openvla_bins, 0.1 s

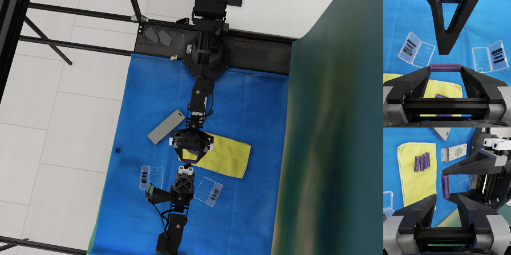R -15 149 1079, 12 -63 77, 8 -77 -64, 31. L -8 113 1109, -12 86 50, -99 -15 2, 48. Camera 1302, 0 -18 -98

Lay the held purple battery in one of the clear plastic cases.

128 123 135 128 128 128 114 128 128 128 128 128 128 160
